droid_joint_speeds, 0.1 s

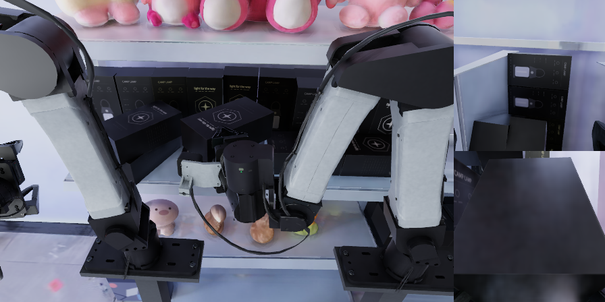R joints 85 106 28 73 67 -83, 184 98 143, 95 30 -4, 4 -1 100, 65. L joints 102 97 43 -45 78 9, 114 486 123, 96 17 -21, 20 5 98, 98. Camera -315 60 499, 80 4 -59, 6 -100 0

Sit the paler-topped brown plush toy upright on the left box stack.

[-0.06, 0.10, -0.02, 0.06, 0.01, -0.01, 0.49, 0.00, 0.00, 0.00, 0.00, 0.00, 0.00, 0.00]
